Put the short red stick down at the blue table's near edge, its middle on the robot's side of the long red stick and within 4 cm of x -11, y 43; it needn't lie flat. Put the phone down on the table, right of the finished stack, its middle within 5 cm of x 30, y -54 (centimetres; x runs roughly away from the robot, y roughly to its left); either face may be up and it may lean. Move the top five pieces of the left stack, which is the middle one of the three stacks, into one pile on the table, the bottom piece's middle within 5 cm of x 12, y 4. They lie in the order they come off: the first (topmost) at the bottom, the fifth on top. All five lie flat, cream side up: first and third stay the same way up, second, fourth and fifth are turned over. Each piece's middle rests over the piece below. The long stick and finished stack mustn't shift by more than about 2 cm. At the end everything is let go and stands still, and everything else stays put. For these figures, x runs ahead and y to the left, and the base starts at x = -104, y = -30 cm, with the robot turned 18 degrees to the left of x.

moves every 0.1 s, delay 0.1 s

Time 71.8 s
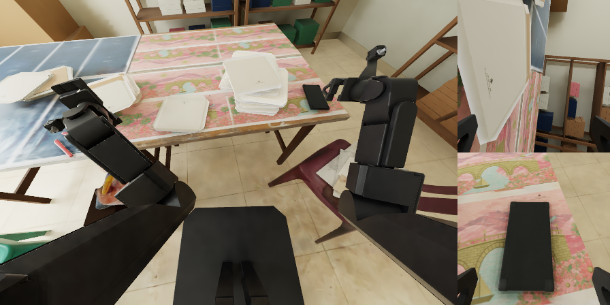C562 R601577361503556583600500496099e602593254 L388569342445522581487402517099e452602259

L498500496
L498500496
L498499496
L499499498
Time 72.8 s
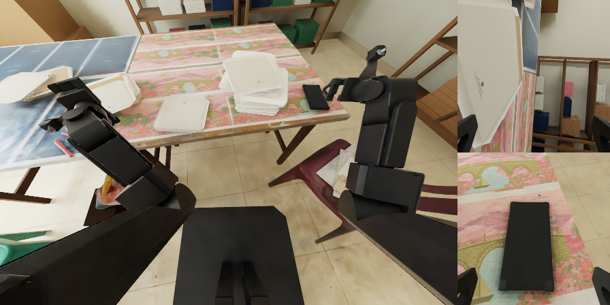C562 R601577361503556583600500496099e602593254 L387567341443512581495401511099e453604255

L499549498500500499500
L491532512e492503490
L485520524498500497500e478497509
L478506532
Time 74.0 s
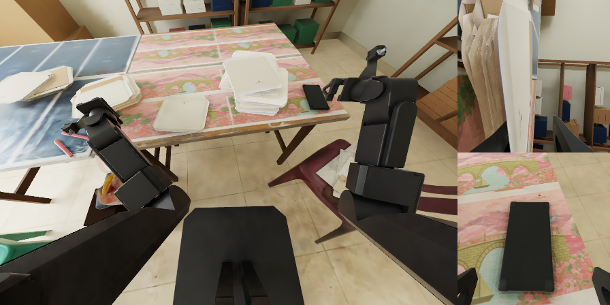C562 R601577361503556583600500496099e602593254 L380580351443512581493401510022e448603255

L498501502500500500488
L499499502
hold
L499498500
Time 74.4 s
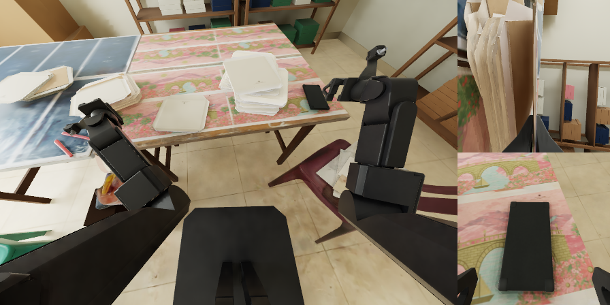C562 R601577361503556583600500496099e602593254 L379581351443513581493401511002e448603256

L499487500
L500476500
L499463500
L500458500503499503499
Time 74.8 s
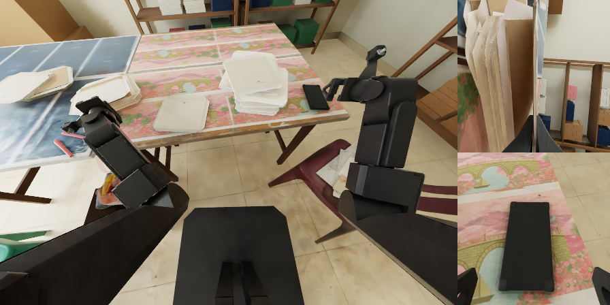C562 R601577361503556583600500496099e602593254 L379579352444517581490401513002e447602258

L500472499503499503498
L501486499e495499500
L501498498e496501497
L501499498
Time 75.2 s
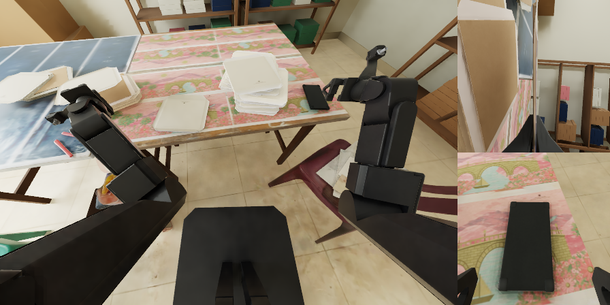C562 R601577361503556583600500496099e602593254 L379569352443513581492401510002e445600261

L501501497
L502501497
L502501498
hold
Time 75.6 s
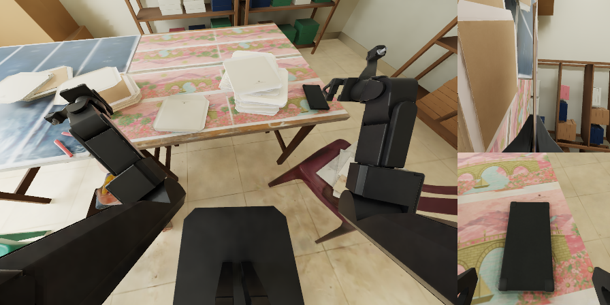C562 R601577361503556583600500496099e602593254 L379569352443513581492401510002e444601261

hold
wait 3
L515502497499505499498
L530502495498509499498
L535501493499509500499
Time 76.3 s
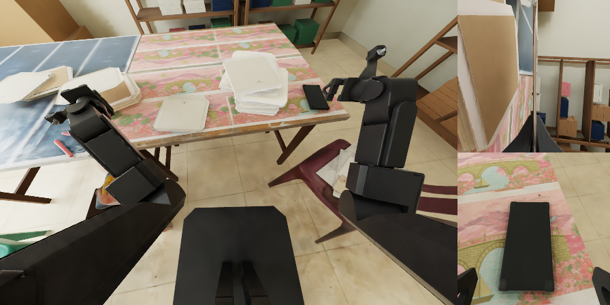C562 R601577361503556583600500496099e602593254 L384570351447514584493401512002e445602258

L537501494499510499498
L538502494499511499498
L535500494500510499498
L537502494499510499498
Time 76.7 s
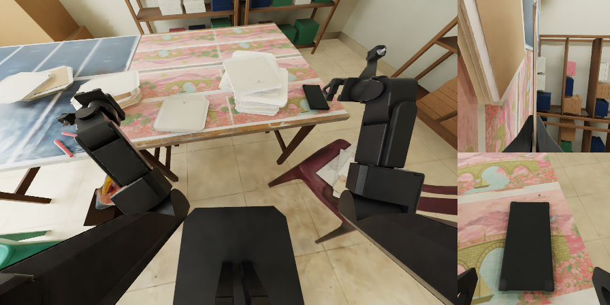C562 R601577361503556583600500496099e602593254 L398571349460516590494401515002e447604253

L538501494499510499498
L536501493499510499498
L536501493499510499498e500504486
L538502494499510499498e498504485
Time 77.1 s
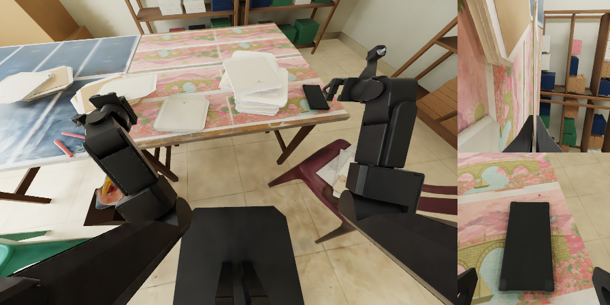C562 R601577361503556583600500496099e602593254 L410571347472519594495402518002e449606248

L535502494499510500498
L534501493499510500498
L536501493499510500498
L536501493499510500498
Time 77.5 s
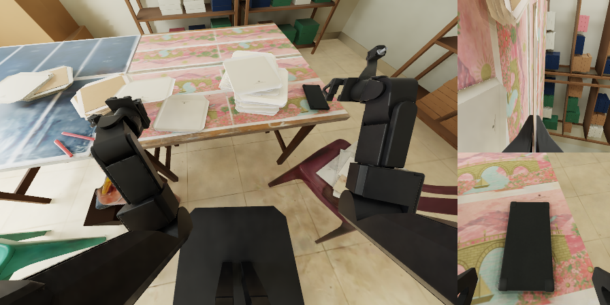C562 R601577361503556583600500496099e602593254 L425572345485521597497402521002e449607243

L536503493498510499498
L538502494498511499498
L536501494499510499498
L532510494497509500498
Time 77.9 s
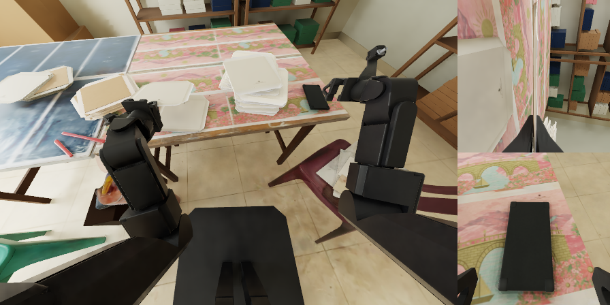C562 R601577361503556583600500496099e602593254 L440573342500524597501403524002e449607240

L530520494495508500498e495502488
L518529497493505500498e493502488
L505533499492502501498
L496524502492499501518
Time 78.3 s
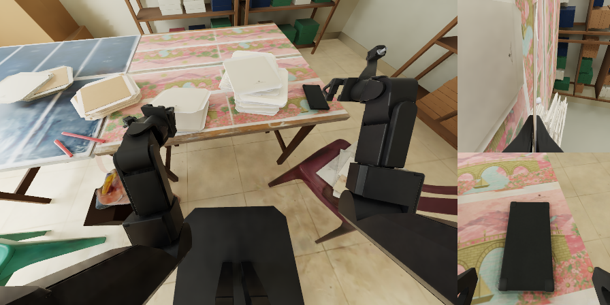C562 R601577361503556583600500496099e602593254 L450579341510528595502404528002e449608237

L496514502492499501518
L496504503495500501534
L498498505497500501522
L498499505496500501532
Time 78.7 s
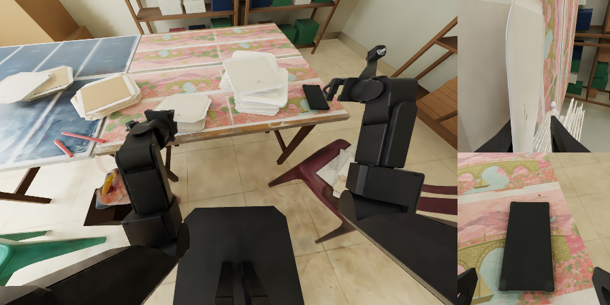C562 R601577361503556583600500496099e602593254 L449585340508537592502407537033e447608237

L498499505496500502522e489497514
L497497505496500502531
L497497504496500501521
L499496504497500501531
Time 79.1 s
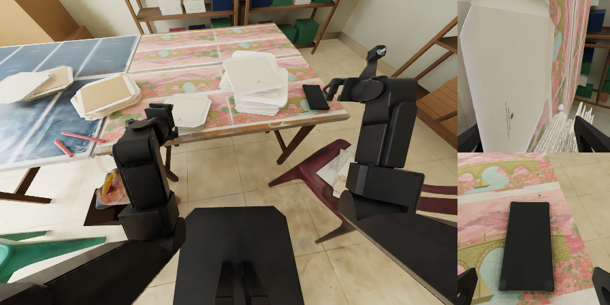C562 R601577361503556583600500496099e602593254 L449586341507544589503410544074e444606241

L499497504497500501521
L497497489499500501511
L494496475
L492498463
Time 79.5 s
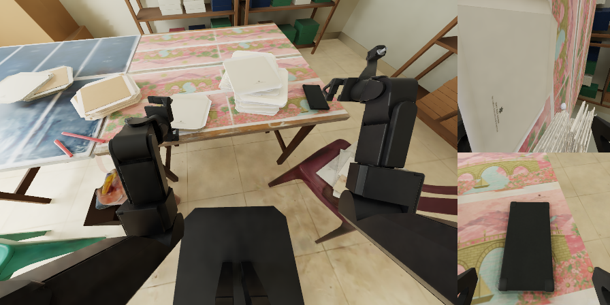C562 R601577361503556583600500496099e602593254 L449585339508547588503412547099e442606243

L492501464
L493498478
L494475489509499499500
L495453494516500498500
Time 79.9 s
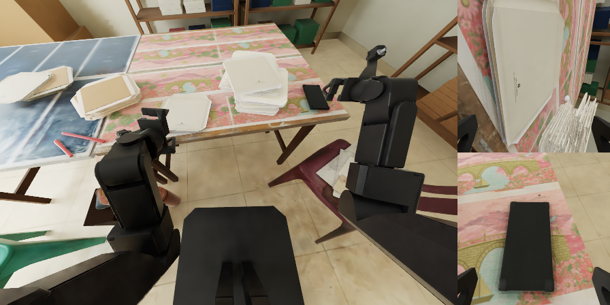C562 R601577361503556583600500496099e602593254 L448582327508544589504410544099e441607233

L496464495511499499500
L498485499504499499500e507501505
L499497503e507501504
L501501503
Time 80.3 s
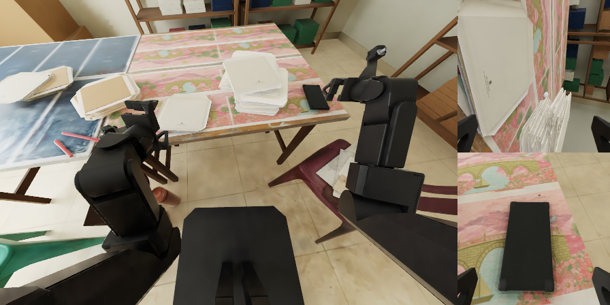C562 R601577361503556583600500496099e602593254 L447573325508535593504406535099e442607234

L500501503
L500501503
L499500502
L499501502
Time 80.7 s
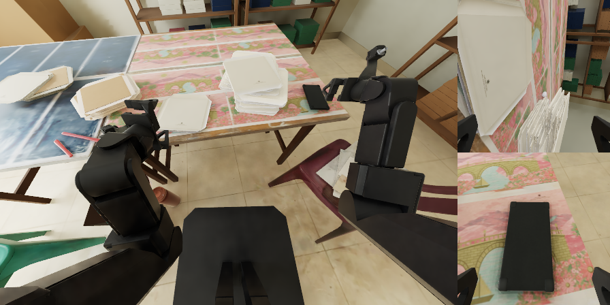C562 R601577361503556583600500496099e602593254 L447572325508534594503406534099e443607234

L499503501
L500502501
hold
hold
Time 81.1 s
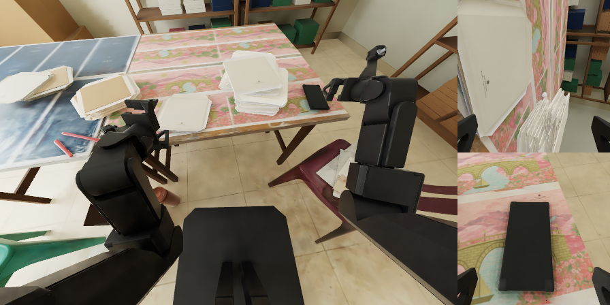C562 R601577361503556583600500496099e602593254 L447573326508534594503406534099e443607236

hold
L488499509500497500500
L476498517500494501500
L468497522499493501500
L467498521498493501500
L464497521499492501500
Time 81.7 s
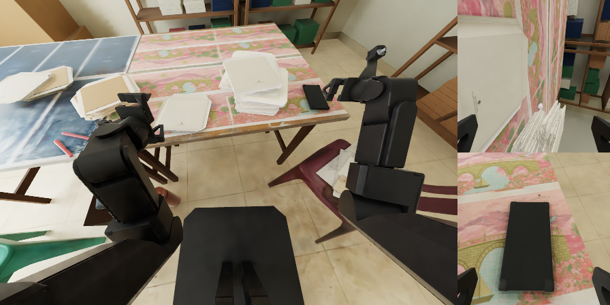C562 R601577361503556583600500496099e602593254 L440572332503535594500406535099e442606241

L466497521499492501500
L465499521498492501500
L464498521498492502500
L465498520498492502500e495493521
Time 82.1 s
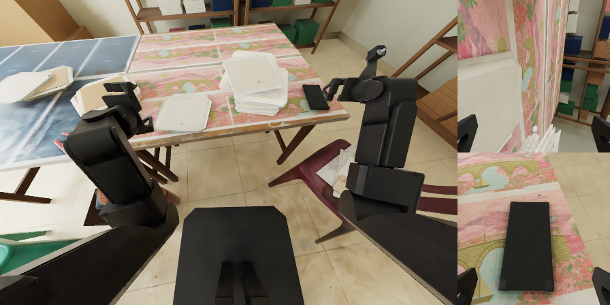C562 R601577361503556583600500496099e602593254 L428570340494536593496407536099e438603249

L465499520499492501500e498493521
L469499523499493499500
L469502521498493500500
L467501521498493500500
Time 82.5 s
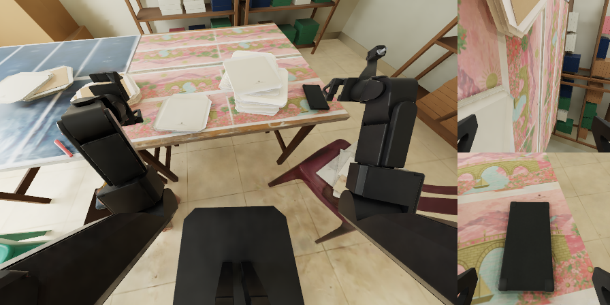C562 R601577361503556583600500496099e602593254 L416569348484537591493407536099e437600258

L464502520498492500500
L464501520498492501500
L465503519498492501500
L464503519498492501500
